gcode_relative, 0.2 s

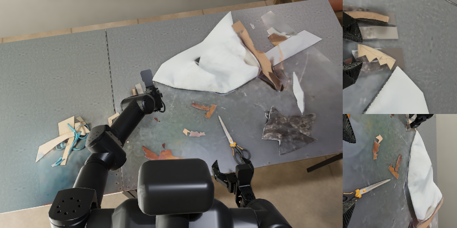R 278 -231 151, 82 10 -56, 12 -99 0, 95. L 626 98 16, 50 13 -86, 27 -96 1, 37. Camera 1 2 1297, 38 -1 -93, -1 -100 0

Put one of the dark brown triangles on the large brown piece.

T2 G91 G1 X1.3 Y1.8 Z1.8 A0.6 B-0.3 C-0.2 S37.2
